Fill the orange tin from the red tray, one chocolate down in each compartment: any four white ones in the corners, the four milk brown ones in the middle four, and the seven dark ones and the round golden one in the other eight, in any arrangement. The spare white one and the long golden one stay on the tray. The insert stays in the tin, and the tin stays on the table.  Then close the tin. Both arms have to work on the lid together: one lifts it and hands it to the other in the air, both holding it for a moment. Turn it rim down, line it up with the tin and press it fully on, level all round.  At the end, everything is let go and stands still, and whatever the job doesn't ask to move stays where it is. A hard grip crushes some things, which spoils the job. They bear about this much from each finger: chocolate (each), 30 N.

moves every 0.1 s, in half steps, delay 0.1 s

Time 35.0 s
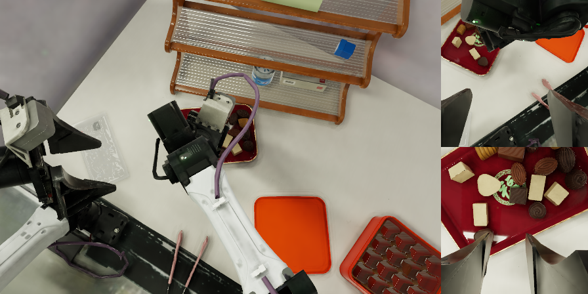C574 R493670303520581554592503462037 L458613278584544532545476414087

R482502527510504489500
R486504523510504489500
R487504522508504490500
R485502525511504491500
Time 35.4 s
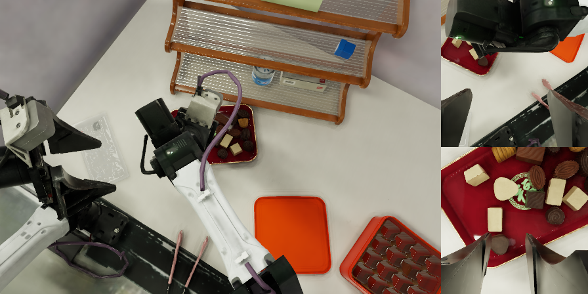C574 R488673306521581555593502462037 L458613278584544532545476414087

R490500522509504492500
R495502515509504492500
R497500514508504493500
R495498519510504494500
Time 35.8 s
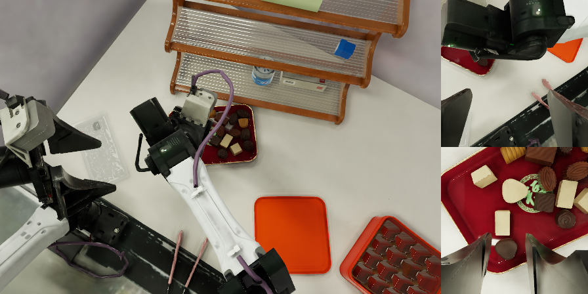C574 R485675307521580556593502462037 L458613278584544532545476414087

R492500521510504494500
R492504519509504492500
R492502519509504495500
R497496514508504493500
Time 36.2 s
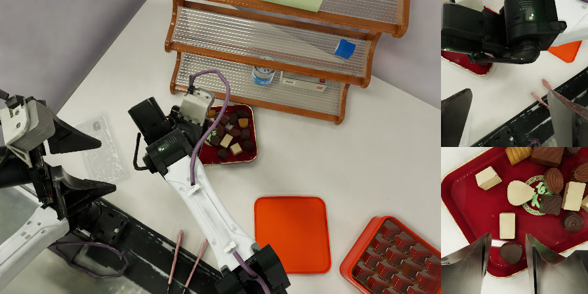C574 R483677309521580556593502462037 L458613278584544532545476414087

R502490511508504493500
R504488511509504495500
R504488511509504495500
R503488510510504494500
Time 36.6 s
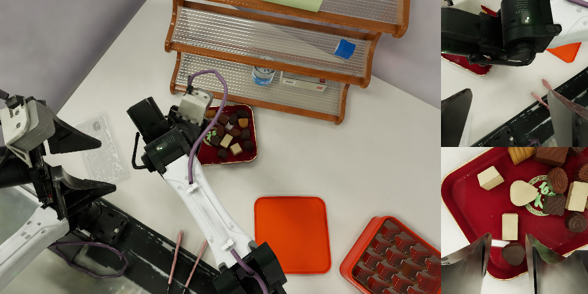C574 R483678309522580556592502462037 L458613278584544532545476414087

R503488510510504494500
R503488510509502495500
R501490509507502496500
R501492509
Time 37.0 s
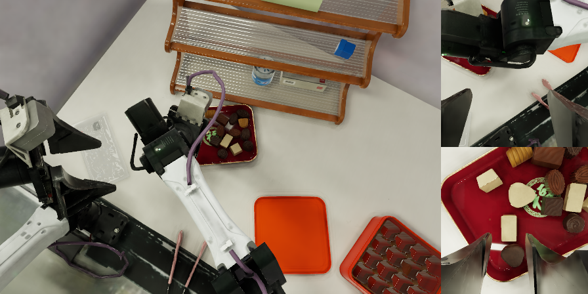C574 R483677310524578557592500461037 L458613278584544532545476414087

R500494507
R499496505
R498500504
hold
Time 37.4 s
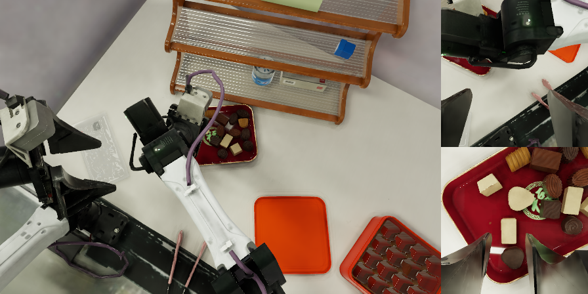C574 R484676310525577559592500460037 L458613278584544532545476414087

hold
R499504498
R499504498
hold
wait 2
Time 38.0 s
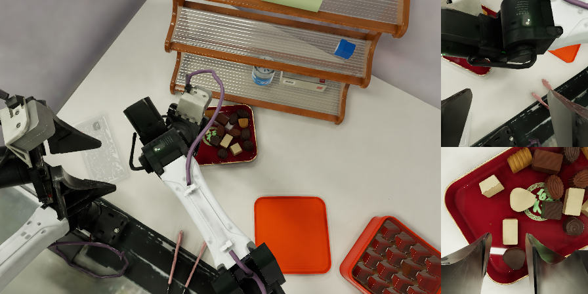C574 R483676311525577559592500460037 L458613278584544532545476414087

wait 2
R499506498
R499512498
R499516498
R500522496
R501530495
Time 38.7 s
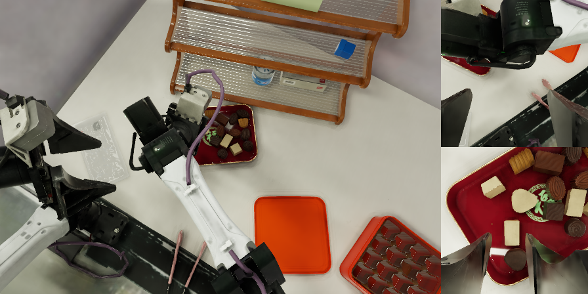C574 R483676311525576560592502460037 L458613278584544532545476414087

R504532491
R502528492
R502530492
R502526492
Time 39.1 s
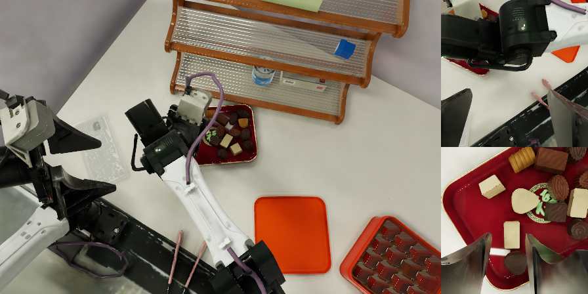C574 R483679311525576560592501460037 L458613278584544532545476414087

R503528493
R501526495
R501526495
R502528492
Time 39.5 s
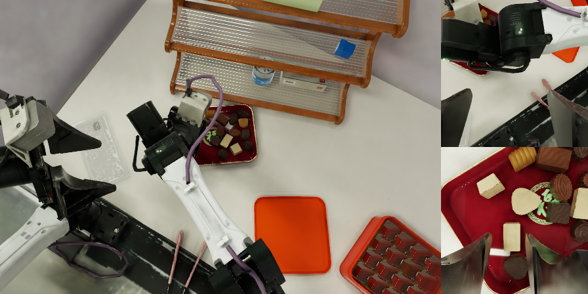C574 R483681311525576560592501460037 L458613278584544532545476414087

R504534491
R504532491
R504530491
R502530492
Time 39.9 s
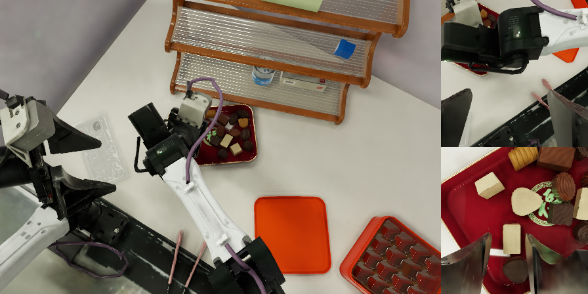C574 R483683312525576560592502460037 L458613278584544532545476414087

R504530491
R504528488
R504524488
R504524488495498499500
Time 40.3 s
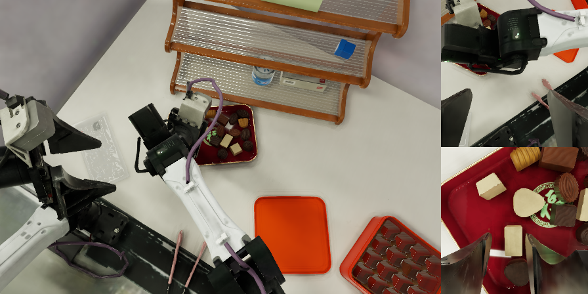C574 R483684312524576560592502460037 L458613278584544532545476414087

R504520488
R504520488
R504514491
R500504496
